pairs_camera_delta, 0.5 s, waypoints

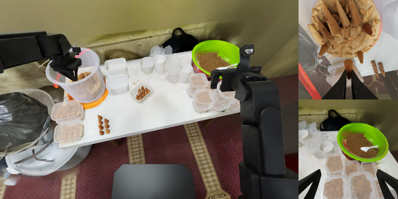R 284 -99 487, 6 -48 87, 99 -7 -10, 99. L -338 -95 599, -3 63 77, 99 14 -7, 8. Base. Camera 623, 0 -50 -87

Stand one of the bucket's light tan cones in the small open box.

R: position x=+0 y=+0 z=+0 | L: position x=+29 y=-45 z=-83 rotation rx=+0.6 ry=+2.0 rz=+2.8 grip=-5 | base forward=+0 left=+0 turn_left=+0.0
